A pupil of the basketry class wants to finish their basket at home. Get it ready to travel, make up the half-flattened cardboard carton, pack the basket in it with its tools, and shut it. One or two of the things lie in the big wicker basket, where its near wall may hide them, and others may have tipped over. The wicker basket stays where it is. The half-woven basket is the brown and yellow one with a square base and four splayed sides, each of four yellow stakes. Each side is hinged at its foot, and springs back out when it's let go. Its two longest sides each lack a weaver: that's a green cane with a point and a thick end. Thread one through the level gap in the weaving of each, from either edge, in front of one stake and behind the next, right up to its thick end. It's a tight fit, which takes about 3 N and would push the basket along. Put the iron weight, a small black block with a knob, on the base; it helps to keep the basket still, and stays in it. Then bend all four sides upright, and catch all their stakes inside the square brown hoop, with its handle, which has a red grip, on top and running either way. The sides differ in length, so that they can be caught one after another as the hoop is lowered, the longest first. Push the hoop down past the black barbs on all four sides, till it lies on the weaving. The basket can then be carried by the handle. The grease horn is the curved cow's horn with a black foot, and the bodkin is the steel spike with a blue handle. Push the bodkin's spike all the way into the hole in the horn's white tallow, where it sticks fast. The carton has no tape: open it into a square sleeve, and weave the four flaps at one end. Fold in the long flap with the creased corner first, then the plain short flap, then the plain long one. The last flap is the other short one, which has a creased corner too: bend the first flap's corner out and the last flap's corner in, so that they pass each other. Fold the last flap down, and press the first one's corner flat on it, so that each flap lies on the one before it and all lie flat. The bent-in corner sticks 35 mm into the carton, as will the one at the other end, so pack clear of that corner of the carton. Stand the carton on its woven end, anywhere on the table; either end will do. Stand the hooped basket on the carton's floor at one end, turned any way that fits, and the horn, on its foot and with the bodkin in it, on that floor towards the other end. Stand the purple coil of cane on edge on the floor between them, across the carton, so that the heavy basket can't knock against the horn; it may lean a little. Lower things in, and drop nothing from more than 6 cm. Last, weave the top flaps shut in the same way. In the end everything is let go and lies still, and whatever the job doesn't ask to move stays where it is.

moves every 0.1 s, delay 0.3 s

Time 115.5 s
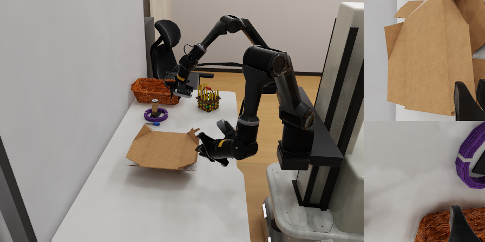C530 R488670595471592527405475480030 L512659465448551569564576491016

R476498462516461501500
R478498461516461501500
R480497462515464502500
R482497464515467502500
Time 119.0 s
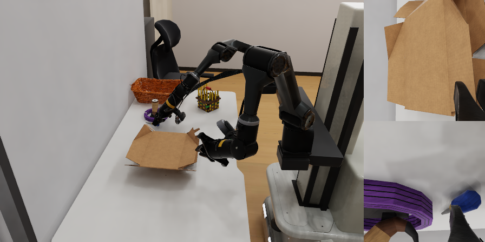C530 R465690571445582517472501404030 L512659465448551569564576491016

R502507506
R502506505
R501504503
R501502501
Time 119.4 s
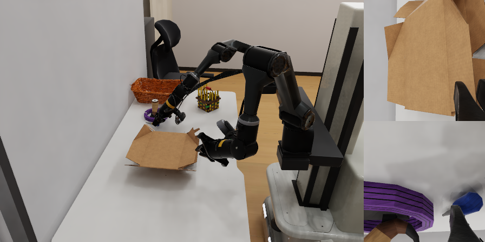C530 R465691572445582517471501404030 L512659465448551569564576491016

hold
hold
hold
hold
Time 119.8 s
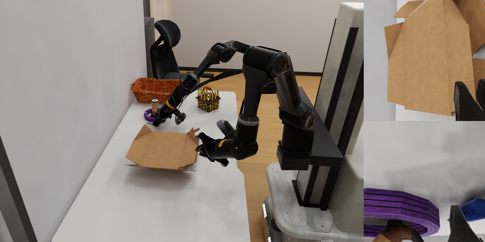C530 R465692573446582518470501404030 L512659465448551569564576491016

R500500500500500500470
R500500500500500500470
R500500500500500500483
R500500500500500500484
R500500500500500500484
R500500500500500500484
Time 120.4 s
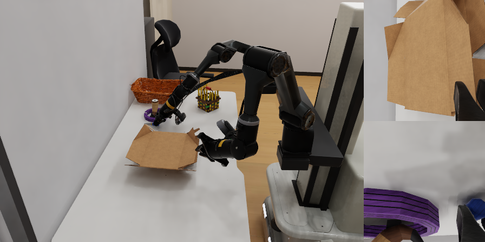C530 R465692573446582518470501404016 L512659465448551569564576491016

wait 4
R500493500
R500485500
R500468503495505499490
R499452507490510498490
R498449512482518497490
R498455517477524495490
R501463520474527493490
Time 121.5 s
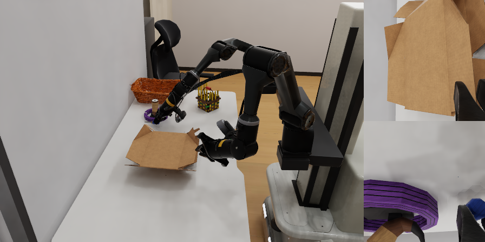C530 R465685573447584515467496406016 L512659465448551569564576491016

R503467521473528492490
R503466519472528492490
R503465517472528493490
R503466516472528493490
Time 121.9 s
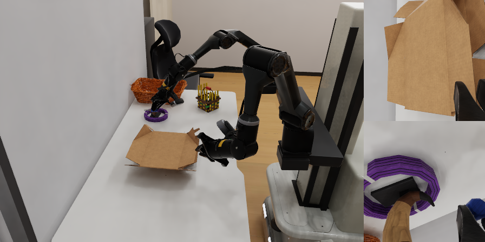C530 R464672578455589505441474424016 L512659465448551569564576491016

R502468515472528493490
R503472515471528492490
R503475514471529492490
R502477514471529492490
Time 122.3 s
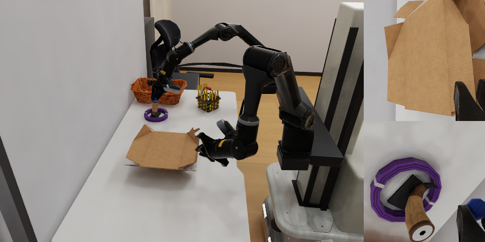C530 R465661583460591490419460457016 L512659465448551569564576491016

R502480513470528493490
R502483513470528493490
R502484513470528493490
R501484513470528493490
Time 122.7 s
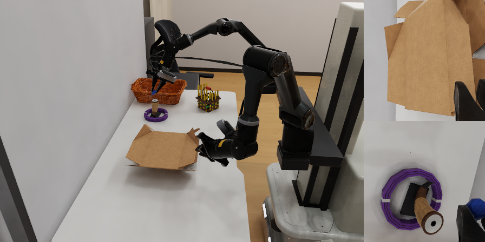C530 R464655588461588475409459499016 L512659465448551569564576491016

R501483513470528493490
R500484513470528493490
R500484512470528494490
R500490511473526495490
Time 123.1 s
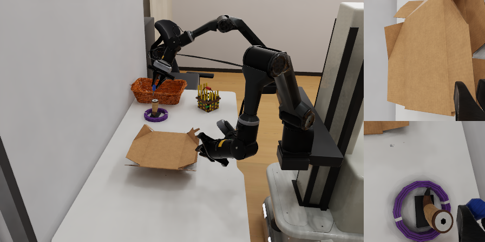C530 R465651593456581461413473541016 L512659465448551569564576491016

R498496510476523496490
R497504506484515498490
R498509503492508499490
R499509500497502500490
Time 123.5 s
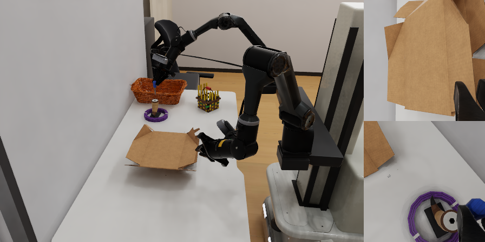C530 R465649596448571452429495570016 L512659465448551569564576491016

R501507499
R501503499
hold
hold
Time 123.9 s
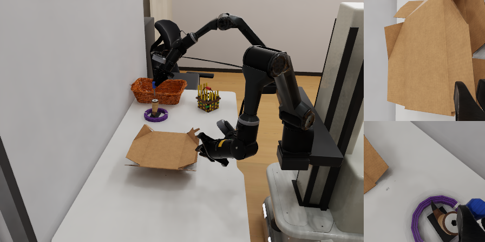C530 R464652598445568452434500575016 L512659465448551569564576491016

R501504500
R501507500
R501508500
R501508500
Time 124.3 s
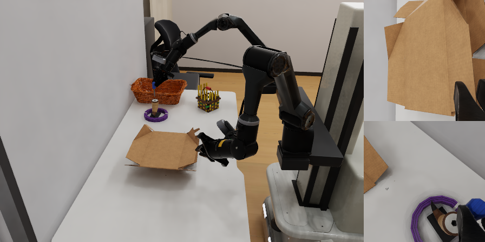C530 R464652597445568451434500575016 L512659465448551569564576491016

R500508501
R500508501499500501490
R500505501
R500503501
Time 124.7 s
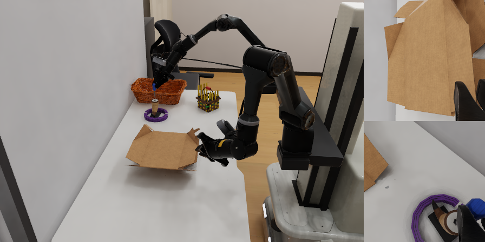C530 R464654597445568451434501575016 L512659465448551569564576491016

hold
hold
hold
R501504500
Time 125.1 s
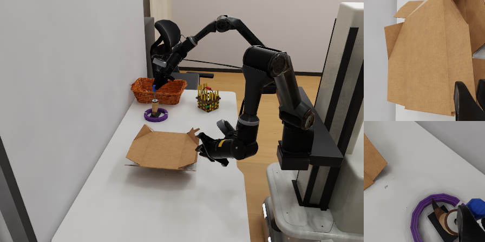C530 R464656598445567450434501575016 L512659465448551569564576491016

R501507500
R500509500
R500509501
R500509501
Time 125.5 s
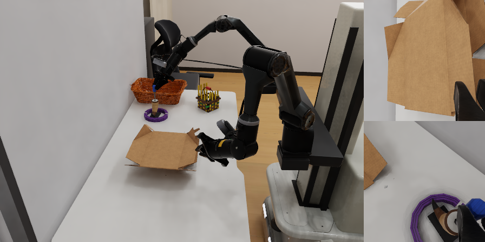C530 R464656598445567450434501575016 L512659465448551569564576491016

R499508500
R499506500
R500506500
R499506500
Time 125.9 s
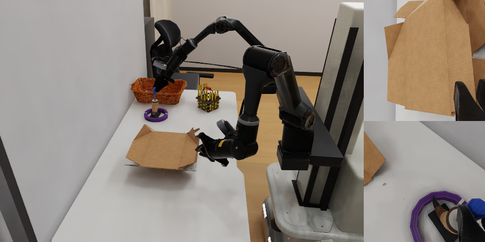C530 R464660598445567450434501575016 L512659465448551569564576491016

R499505500
R499503500
hold
hold
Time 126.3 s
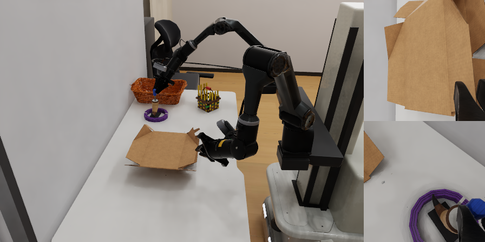C530 R464662598445567451434501575016 L512659465448551569564576491016

hold
hold
hold
hold
R499498500
R499498500
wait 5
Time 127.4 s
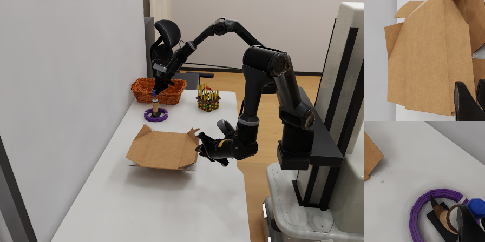C530 R464662598445567450434501575016 L512659465448551569564576491016

R500499500500500500518 L500499500500500500520
R500499500500500500518 L500500500500500500520
R500499500500500500514 L500500500500500500509
hold
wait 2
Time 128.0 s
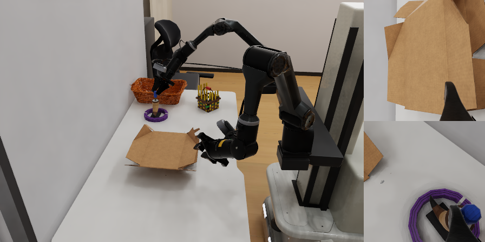C530 R464662598445567451434501575033 L512659465448551569564576491035

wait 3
R505495503
R509490507
R521479514500501498500
R530472519499502497500
R533482505493510489500
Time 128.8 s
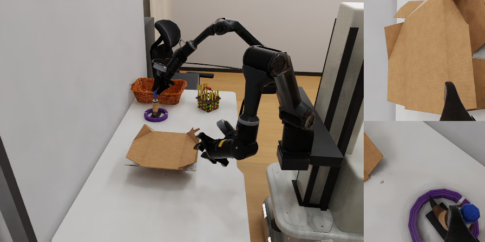C530 R465661599444567451435501576034 L512659465448551569564576491035

R532495489487518481500
R528511474483524476500
R523520466483527474500
R519524463484527474500
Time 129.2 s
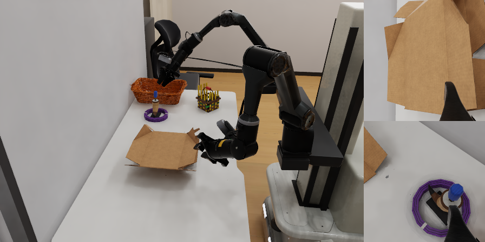C530 R473653603445569453443510582034 L512659465448551569564576491035

R518524463484527474500
R518524464484527474500
R519526465484528473500
R520529465484528472500
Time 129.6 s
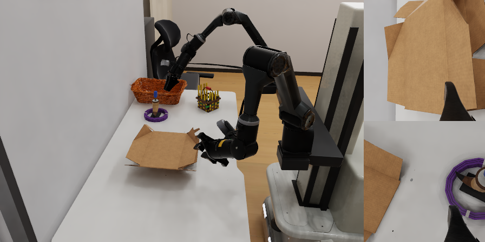C530 R479657592452575455477539589034 L512659465448551569564576491035

R521531464484527472500
R521530464484527472500
R520529464484527473500
R519527464484527473500
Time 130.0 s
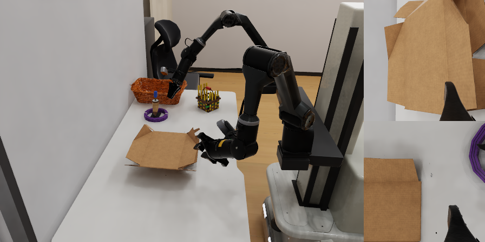C530 R483663580460579454519557580034 L512659465448551569564576491035

R519526463484527473500
R518525461483528473500
R519524460482527473500
R519523461482526474500
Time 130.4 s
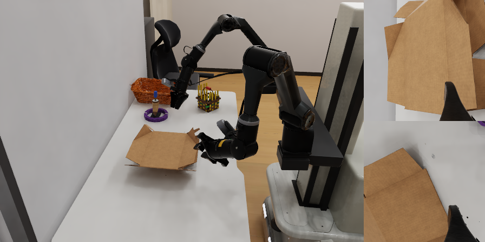C530 R488672570468581451558557558034 L512659465448551569564576491035

R519522462483525475500
R516517470487519480500
R513513476490514485500
R509508485493507491500
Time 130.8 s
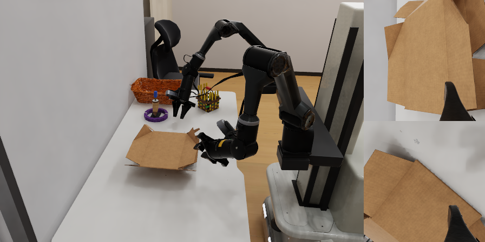C530 R492679559475579445586545525034 L512659465448551569564576491035

R506505490496503495500
R505504493498501497500
R505504494
R505504494
